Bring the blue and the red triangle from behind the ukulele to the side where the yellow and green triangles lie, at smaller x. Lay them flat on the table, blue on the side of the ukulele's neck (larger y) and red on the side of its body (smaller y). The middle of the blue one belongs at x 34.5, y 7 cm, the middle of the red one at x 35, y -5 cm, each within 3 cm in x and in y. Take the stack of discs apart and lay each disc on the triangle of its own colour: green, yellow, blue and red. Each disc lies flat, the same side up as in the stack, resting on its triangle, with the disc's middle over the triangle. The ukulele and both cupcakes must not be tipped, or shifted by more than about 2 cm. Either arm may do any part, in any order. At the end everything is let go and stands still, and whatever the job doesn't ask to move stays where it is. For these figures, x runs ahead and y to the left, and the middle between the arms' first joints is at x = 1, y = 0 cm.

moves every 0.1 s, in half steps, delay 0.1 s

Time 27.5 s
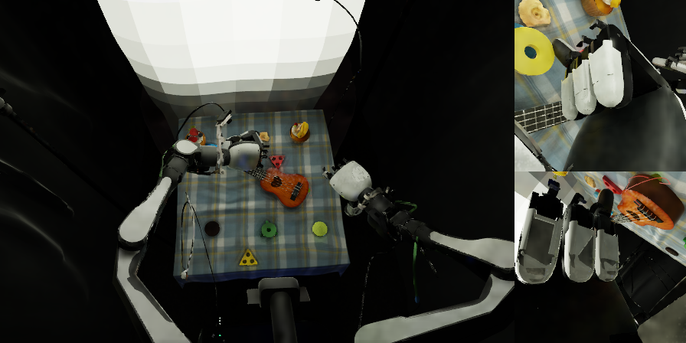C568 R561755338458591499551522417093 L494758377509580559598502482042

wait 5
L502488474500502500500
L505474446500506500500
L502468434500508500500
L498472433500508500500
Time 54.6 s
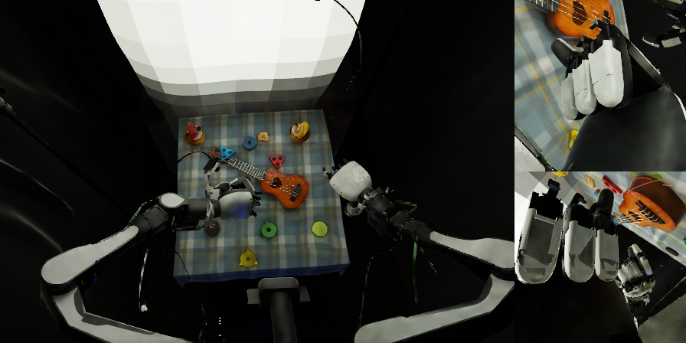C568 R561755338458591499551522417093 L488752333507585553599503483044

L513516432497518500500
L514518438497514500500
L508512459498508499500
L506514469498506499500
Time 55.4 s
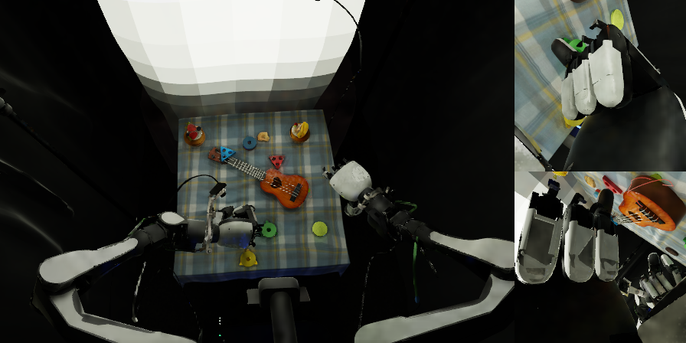C568 R561755338458591499551522417093 L491757319512585551596503472044

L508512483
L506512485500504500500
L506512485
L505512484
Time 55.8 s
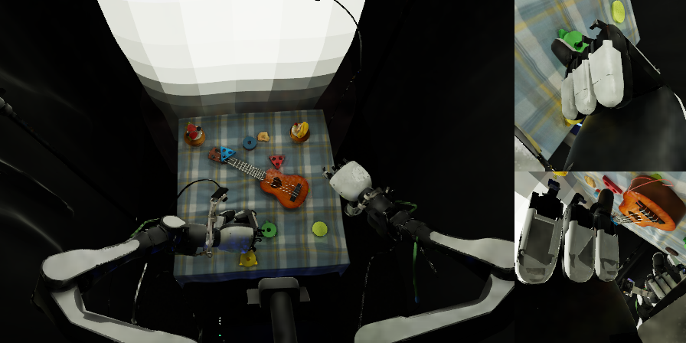C568 R561755338458591499551522417093 L492760316513585551595503470044

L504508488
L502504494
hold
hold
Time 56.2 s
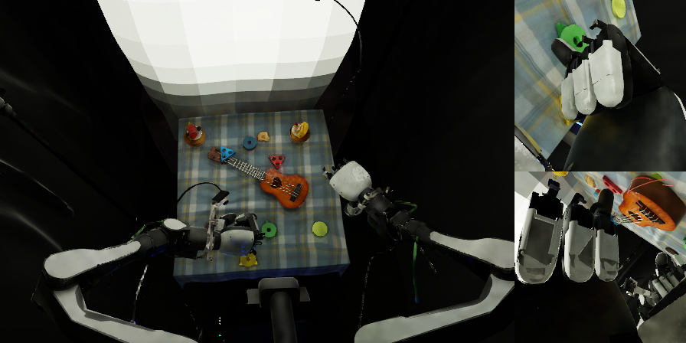C568 R561755338458591499551522417093 L492760315514585551595503469044

hold
L496488525498498499514
L490474550498494499505
L487462570502490497500
L484466578502484497510
L481474578502482497510
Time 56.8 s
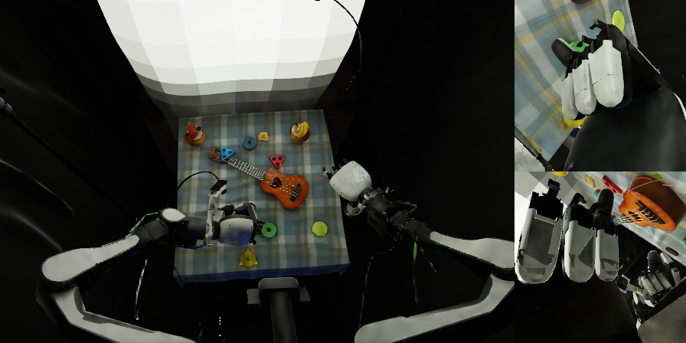C568 R561755338458591499551522417093 L490756324511587549597501475046

L487484560502486497508
L489490562501484498508
L487494568500482497507
L486492575500480497506
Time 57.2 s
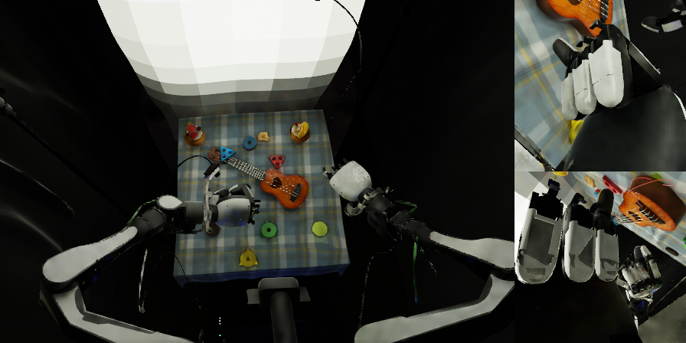C568 R561755338458591499551522417093 L487754336507587550599500486050

L484494575500480497507
L487492578501480496506
L487494578498480496506
L489496572500480497506
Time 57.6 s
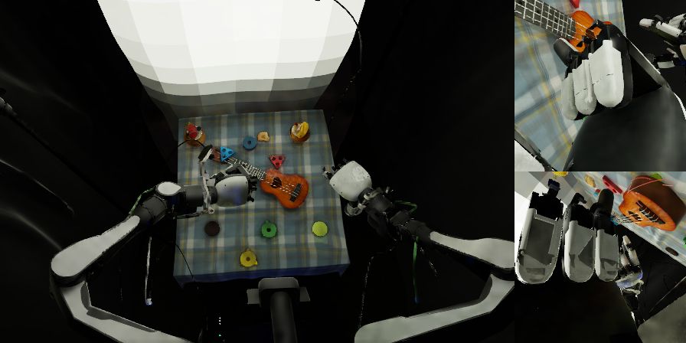C568 R561755338458591499551522417093 L484753348503587549600498499052

L489496564500480497506
L493498550500482497506
L496502542501490498505
L498508533501496498505
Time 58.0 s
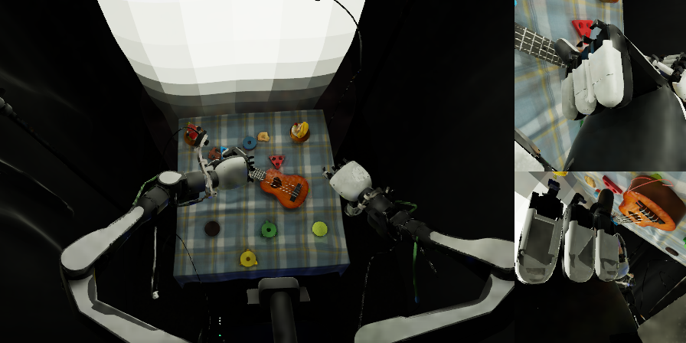C568 R561755338458591499551522417093 L481753360498588548599496512054

L498508526500498500505
L498508519498498499500
L500506517
L500506517
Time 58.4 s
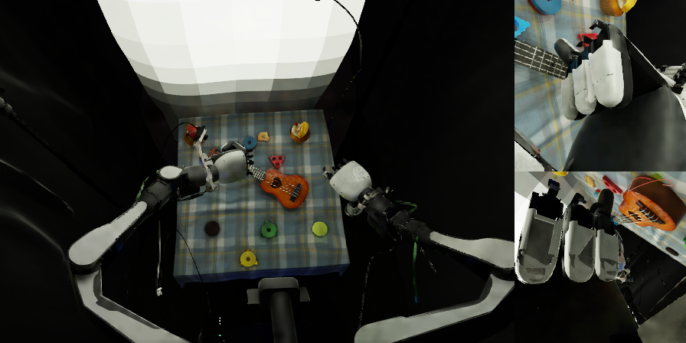C568 R561755338458591499551522417093 L480755364497588548599496514054

L498506516500498500500
L498506516
L499504512
L501502506
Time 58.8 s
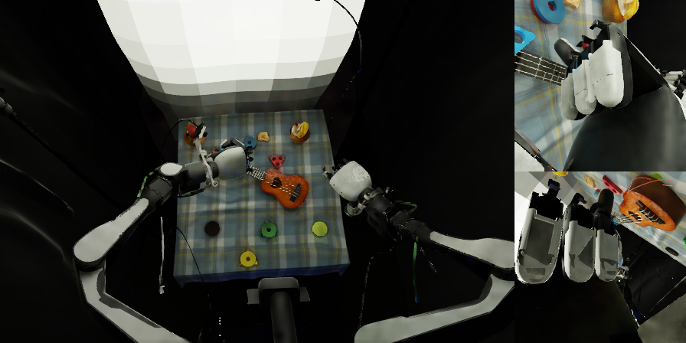C568 R561755338458591499551522417093 L480756367497588548599496515054

L502500501
hold
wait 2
L494508511498502499500
L487516520498504499500
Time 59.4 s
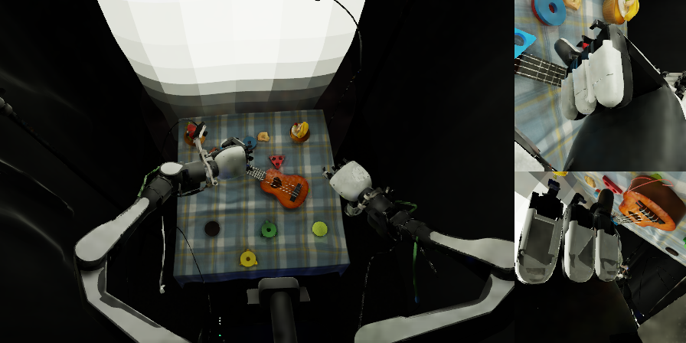C568 R561755338458591499551522417093 L480756367498588547599495514054

L488522519
L494528511
L503524502497502500496
L506520499
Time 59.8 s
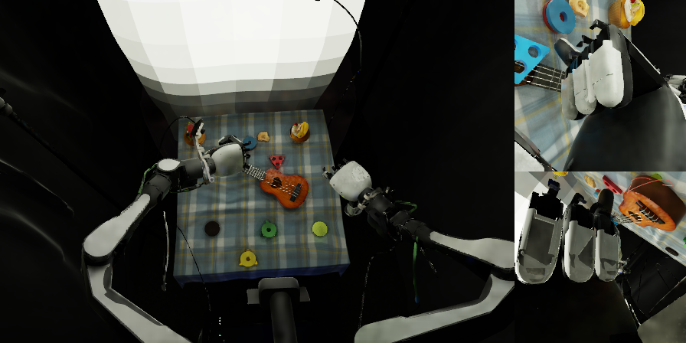C568 R561755338458591499551522417093 L478759370498588547599495513054

L503512500
L500510500
L500506500500500500495
L500502500500500500495
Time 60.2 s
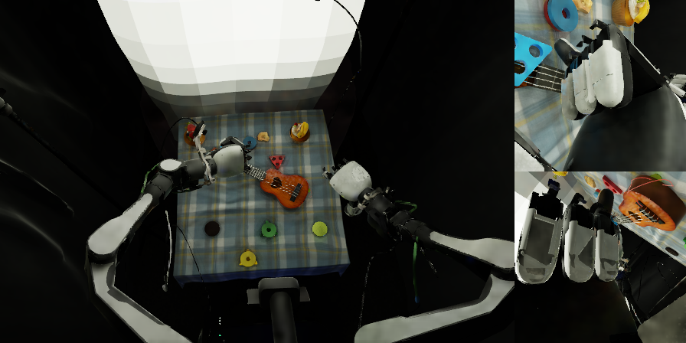C568 R561755338458591499551522417093 L479761370498589546599495512054

L500502500500500500495
L500502500500500500495
L500500500500500500495
L498500499500500500495
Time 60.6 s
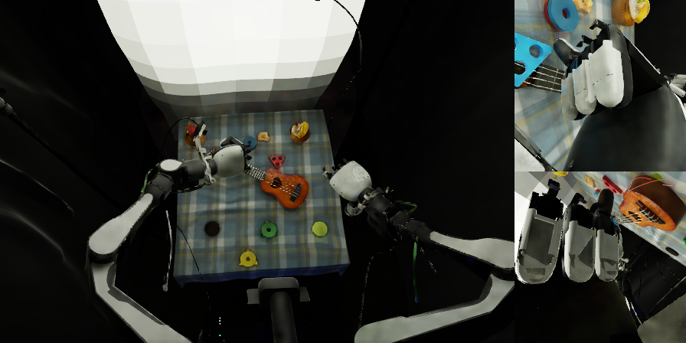C568 R561755338458591499551522417093 L479761370499589546599495512048

L498500499500500500495
L500502500500500500495
L500502500500500500495
L501500498500500500495
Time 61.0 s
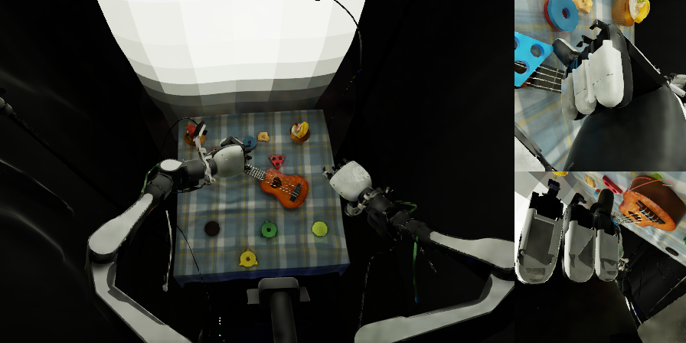C568 R561755338458591499551522417093 L479761370498589546599495512045

L498500499500498500495
L498500499500498500508
hold
L498494499505500504500
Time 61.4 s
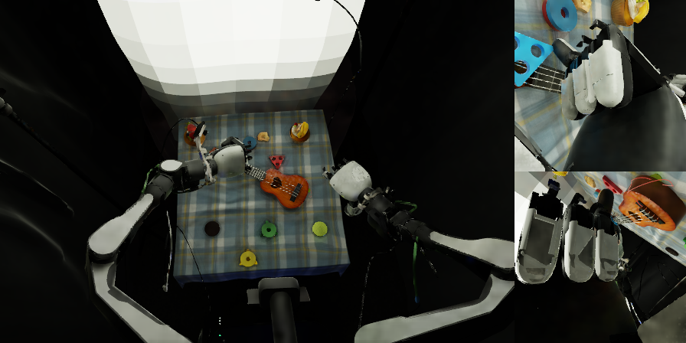C568 R561755338458591499551522417093 L479761370499589547599495513045

L498486499510500507500
L499476494519500512500
L502468491525500516500
L503478490516500509500
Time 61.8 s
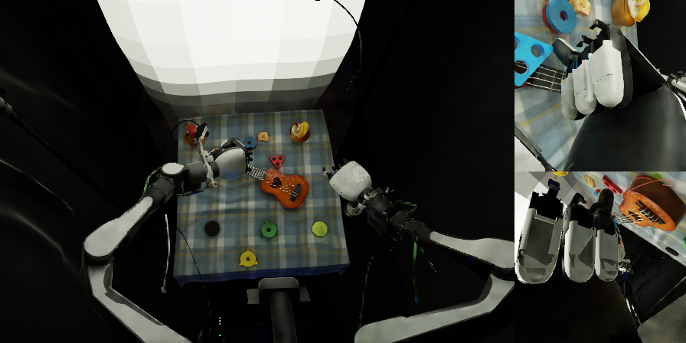C568 R561755338458591499551522417093 L479758369491582557599502512045

L500490493
L497498498
L494498501
hold
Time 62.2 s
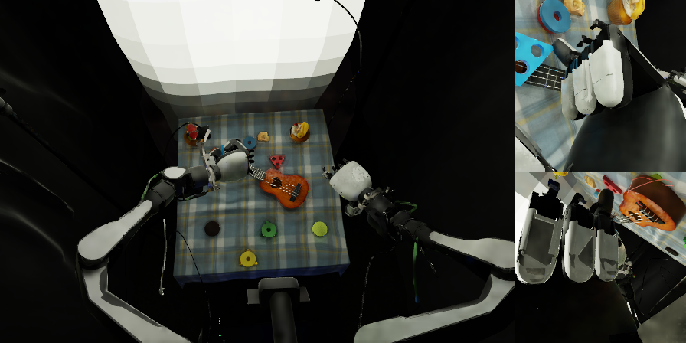C568 R561755338458591499551522417093 L479757368491580559599502512045

hold
hold
L505498474500506500500
L510498447500514500500
L514500425498520499500
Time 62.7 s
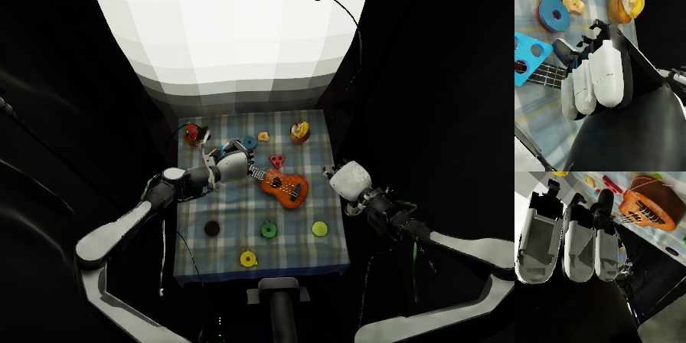C568 R561755338458591499551522417093 L480756365493580560600502508045

L512504421497522500500
L506504435497518500500
L508510436500518500500
L512516431500520500500
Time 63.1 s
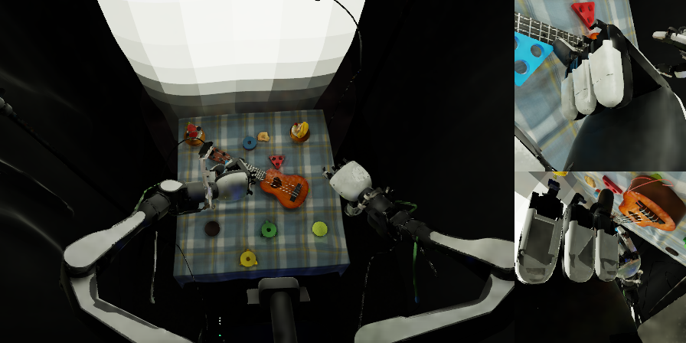C568 R561755338458591499551522417093 L483757353500580560600503496045

L514522428497520500500
L516522429497520500500
L517522428497520500500
L517522430497520500500
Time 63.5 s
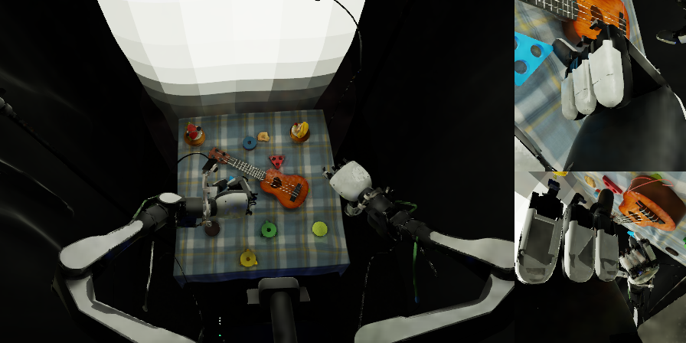C568 R561755338458591499551522417093 L486761339509580560598503481045

L518516429497520500500
L516512432497520500500
L514508441498518499500
L511504456498512499500
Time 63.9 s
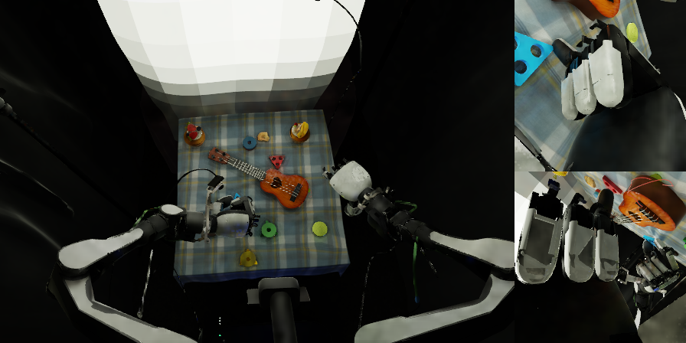C568 R561755338458591499551522417093 L490763327517580558595503468045

L508504463497510500500
L507502468500508500500
L506502472500506500500
L505502476498506499500
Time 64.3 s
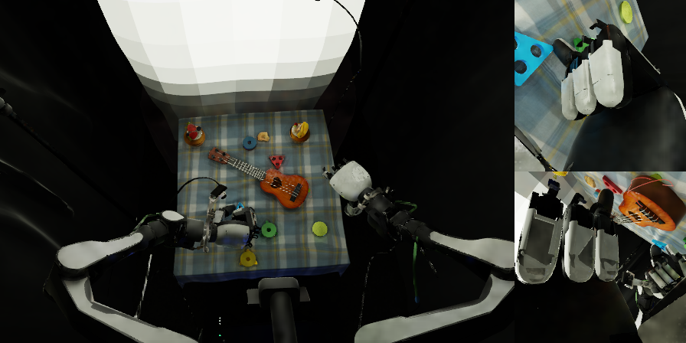C568 R561755338458591499551522417093 L491764321520580557593503463045

L503500482
L503502482500506500500
L503502482
L505500484500506500500
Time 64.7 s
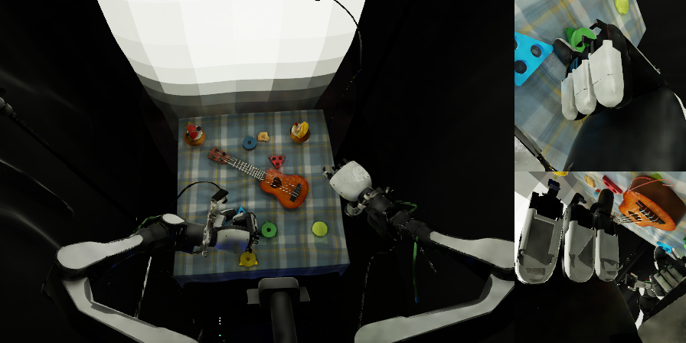C568 R561755338458591499551522417093 L492764318522580556592503460045

L504500488
L503500492
L501500496
hold
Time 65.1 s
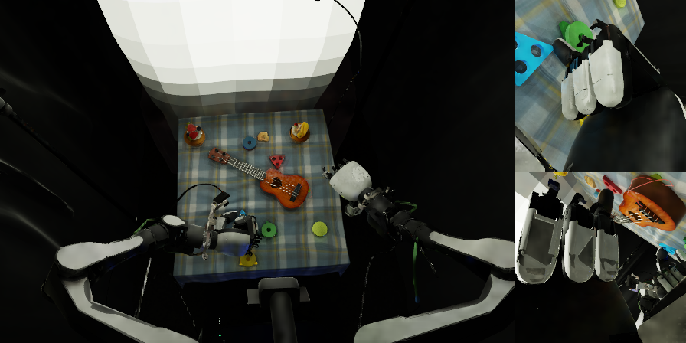C568 R561755338458591499551522417093 L493764316523580555591503458045

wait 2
L500508497
L500516497
L500514497
L501514498
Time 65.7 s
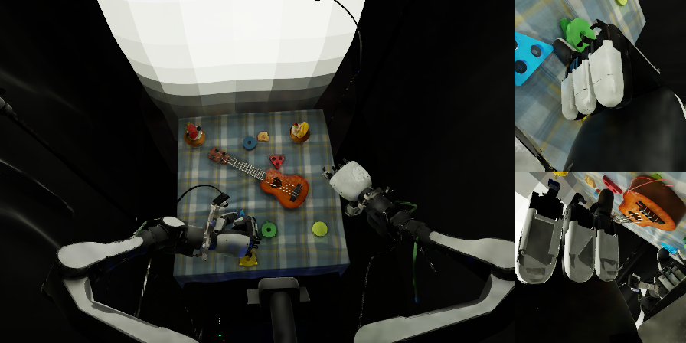C568 R561755338458591499551522417093 L492766316523580555591503458045

L500514500
L499514502
L500512500
L502510501
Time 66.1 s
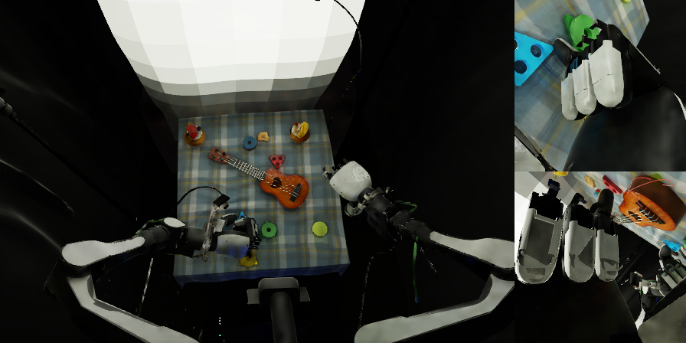C568 R561755338458591499551522417093 L492768316523580556591503458045

L502508501500500500514
L502504501500500500512
L500502500498500499507
L500500500498500499505
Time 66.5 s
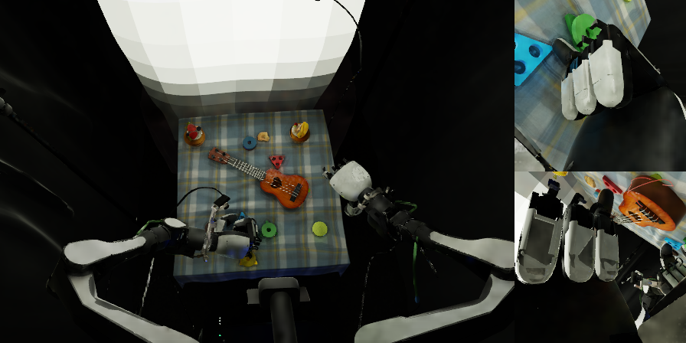C568 R561755338458591499551522417093 L492768316523580555591503458048

L500502500499500502505
L500502500500500500505
L502496501500500500507
L500494503500500500506
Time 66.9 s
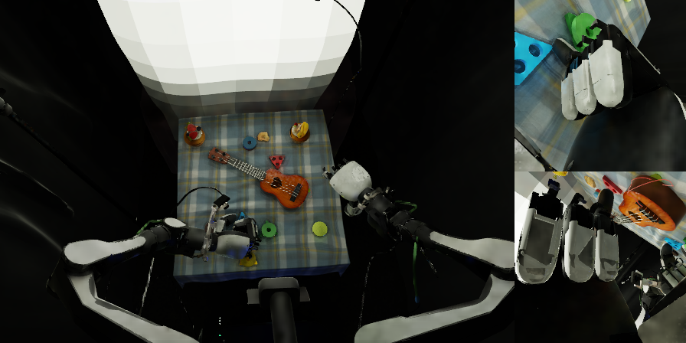C568 R561755338458591499551522417093 L492769316523580555591503458048

L500494503500500500506
L500496500500500500505
L502498501500500500505
L502498501500500500505
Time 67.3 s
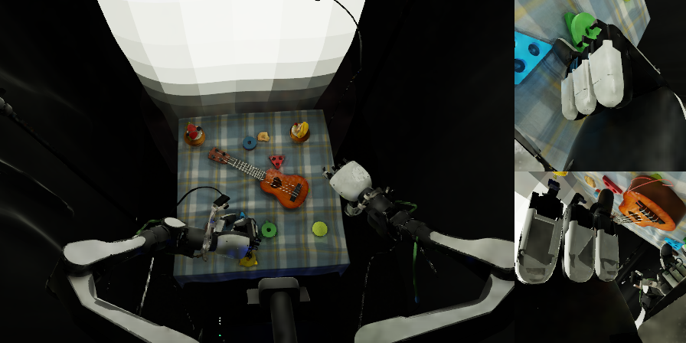C568 R561755338458591499551522417093 L492768315523581554591503458050

L502498501501500498505
L502498501501500498505
hold
hold
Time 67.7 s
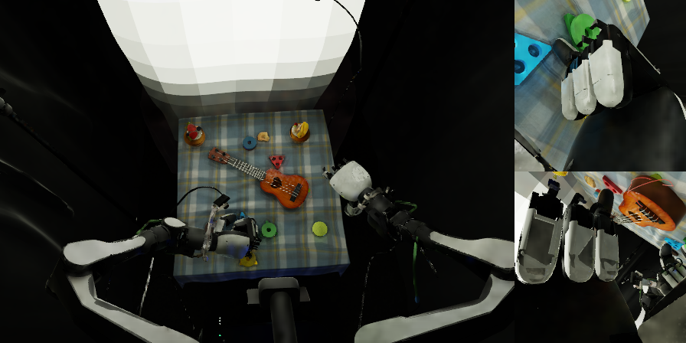C568 R561755338458591499551522417093 L492768316523580555591503458050

hold
L502488501500500500506
L500478503500500500506
L500460503502500501506
L498450503502498501505
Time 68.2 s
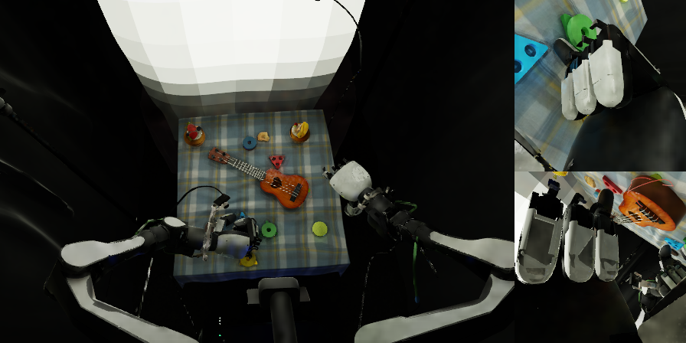C568 R561755338458591499551522417093 L492766315523581554591503458051

L500450533503496500506
L500460560503494500506
L501466576504494498505
L503476580503492500505
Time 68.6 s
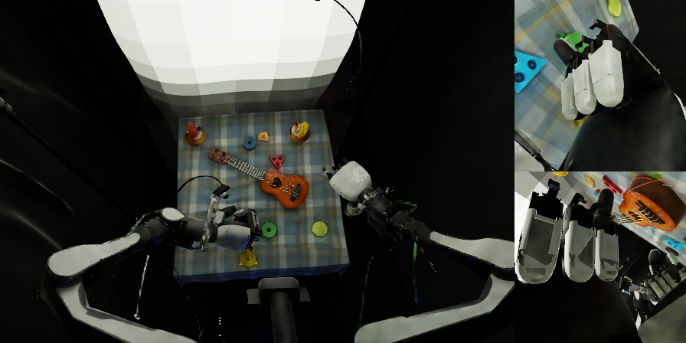C568 R561755338458591499551522417093 L492758323520581554592503461053

L506486579501490498505
L508490583501488498505
L506494555500492500505
L509496554501494498505
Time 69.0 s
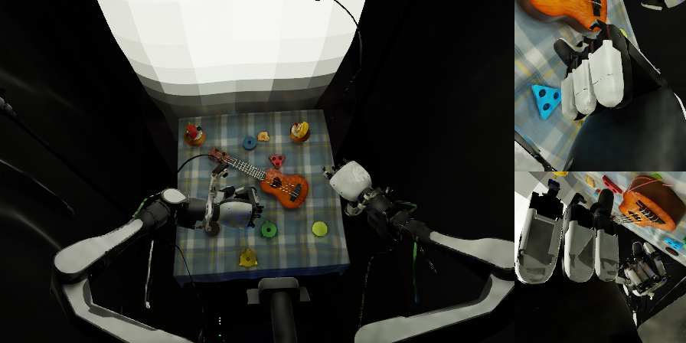C568 R561755338458591499551522417093 L492756337516582555595503468053

L506498565500494500505
L507498580500490500500
L508496556503494500500
L509498554501494498500
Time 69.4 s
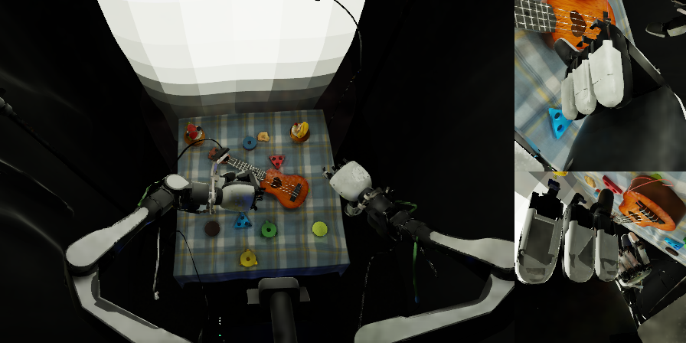C568 R561755338458591499551522417093 L492755348513582556596503473054

L508502563500494500500
L507500580500490500500
L508498556500494500500
L510502553500494500505
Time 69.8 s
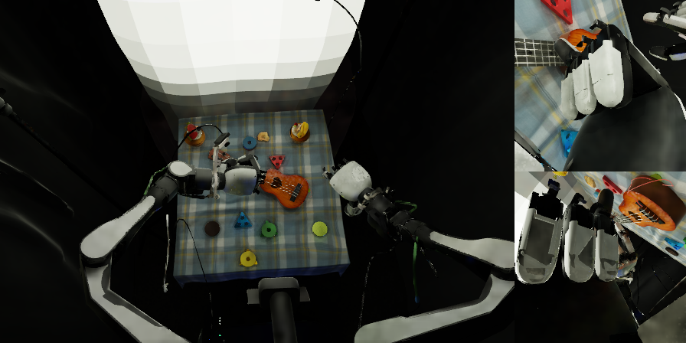C568 R561755338458591499551522417093 L492756358510583555597503477054

L510508560500492500505
L511510568500490500500
L509508554500494500500
L510512540500496500500
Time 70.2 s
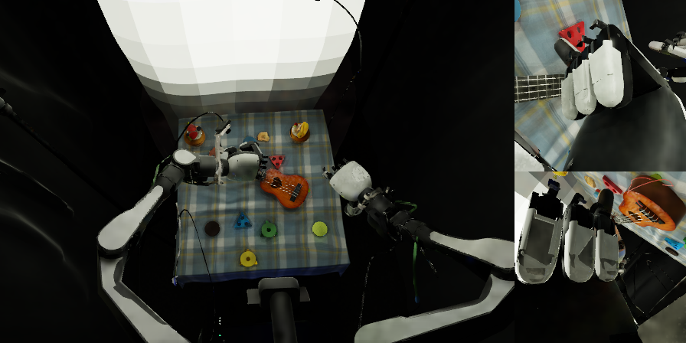C568 R561755338458591499551522417093 L493757370507583555599503483054

L509518532
L508518526
L507516520
L505516516
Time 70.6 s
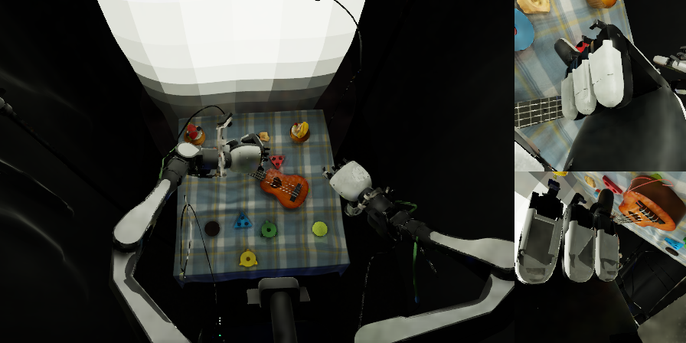C568 R561755338458591499551522417093 L494759375506583555599503484054

L505514514498498499500
L503512512
L503512512
L503512512
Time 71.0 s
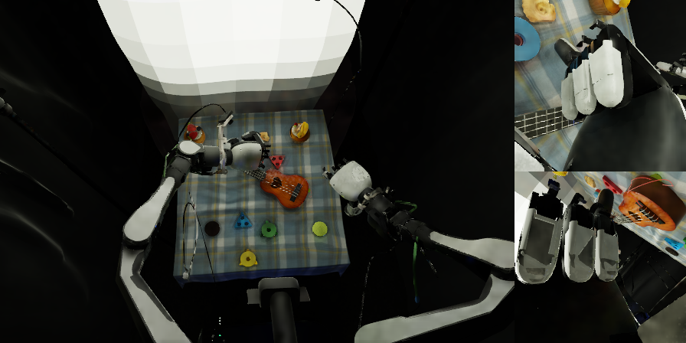C568 R561755338458591499551522417093 L494761378506583555599502485054

L503510510
L503506502
L503504500
hold
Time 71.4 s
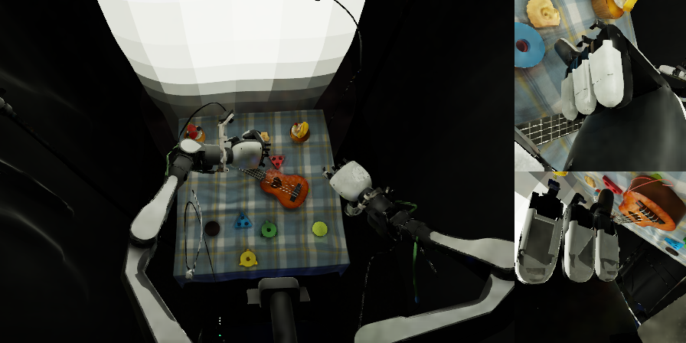C568 R561755338458591499551522417093 L494763379506583555599502485054

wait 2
L501512506
L502522511
L503524510499500502496
L506520505
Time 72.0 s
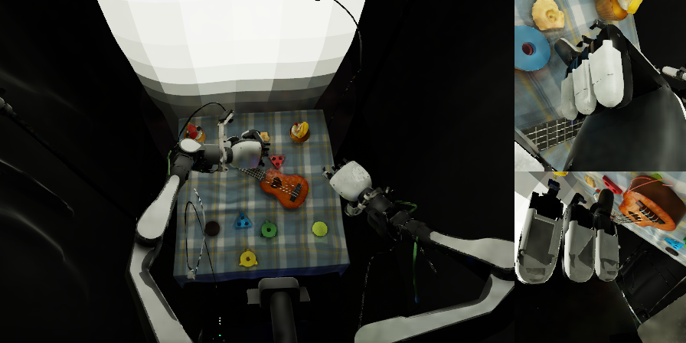C568 R561755338458591499551522417093 L494765381506583555599503485054

L506512502
L503510500
L500506500500500500495
L500502500500500500495
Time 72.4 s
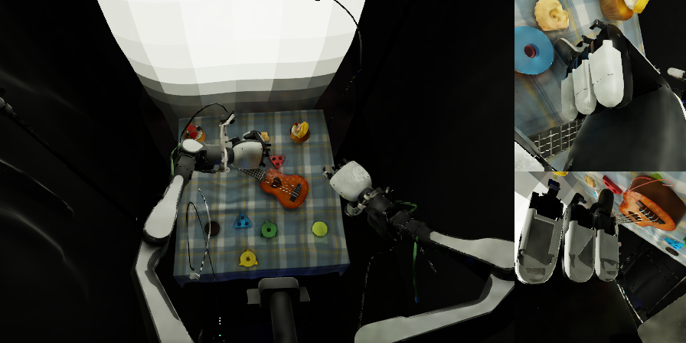C568 R561755338458591499551522417093 L495767381506584555599503485054

L500500500500500500495
L500500500500500500495
L500500500500500500495
L500500500500500500495
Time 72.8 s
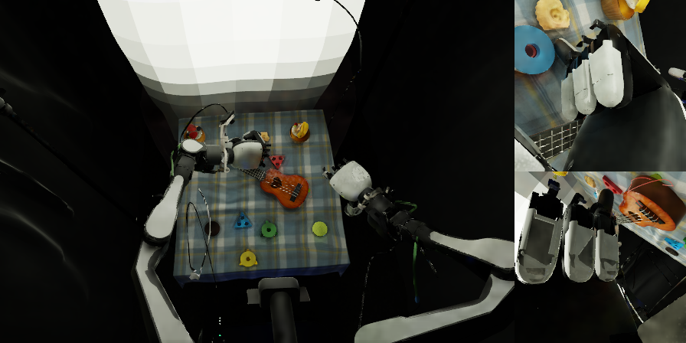C568 R561755338458591499551522417093 L494767381506584555599503485048

L500500500500500500495
L500500500500500500495
L500500500500500500495
L500500500500500500495
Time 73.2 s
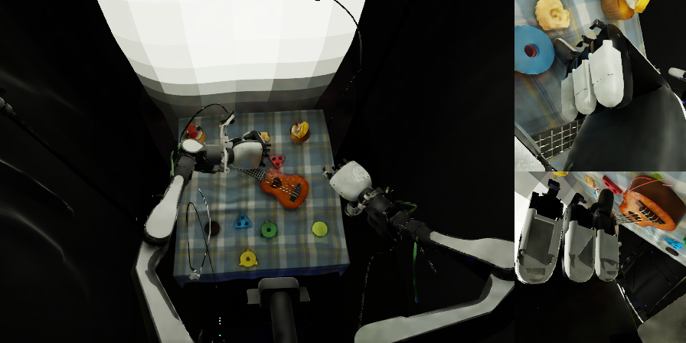C568 R561755338458591499551522417093 L494767381506584555599503485043

L500500500500500500495
L500500500500500500495
L500500500500500500495
L500500500500500500495
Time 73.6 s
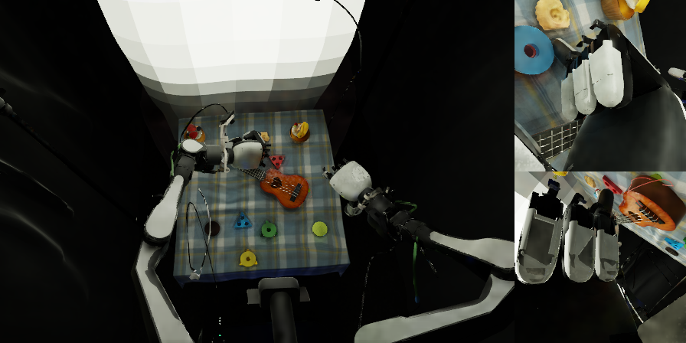C568 R561755338458591499551522417093 L494767381506584555599503485042

L500492497500500500508
L500484493
L500464487
L495444484
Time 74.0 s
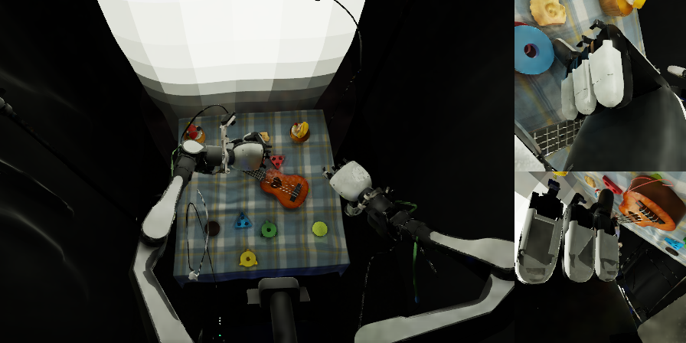C568 R561755338458591499551522417093 L495766379506584554599503484042

L493454492
L490474500
L490494503
hold
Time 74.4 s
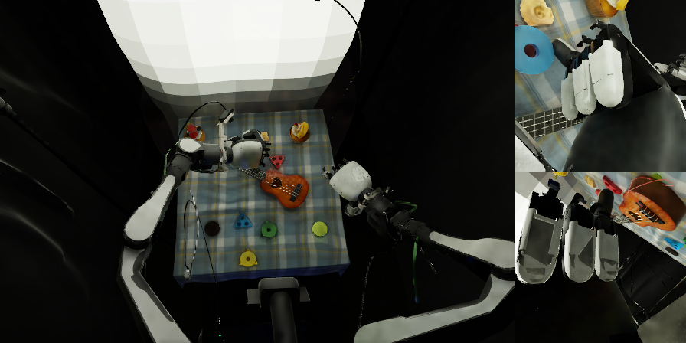C568 R561755338458591499551522417093 L494760378506583555599502485042

hold
hold
L501490476500502500500
L499482452500504500500
L496478429500508500500
